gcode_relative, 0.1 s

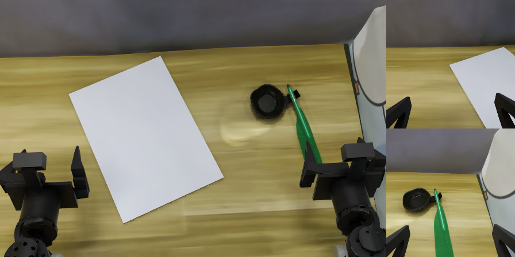R 450 -239 125, 94 1 -35, 2 -100 1, 89. L 448 256 134, 94 1 -35, 1 -100 -1, 89. Camera 158 20 952, 38 -1 -93, -3 -100 0

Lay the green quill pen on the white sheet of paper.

T1 G91 G1 X5.0 Y2.3 Z-6.0 A0.0 B0.8 C0.9 S89.2
